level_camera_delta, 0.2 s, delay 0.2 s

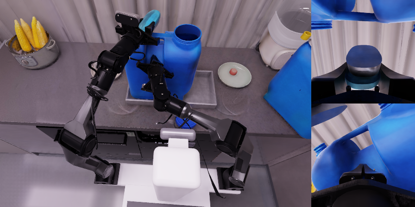R -14 539 552, -14 8 99, 85 53 8, 0. L -36 396 579, 44 3 90, -90 0 44, 40. Camera 857, -1 85 52, 100 1 0

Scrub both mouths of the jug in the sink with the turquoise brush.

R499516502497502497500 L432504519501484500460
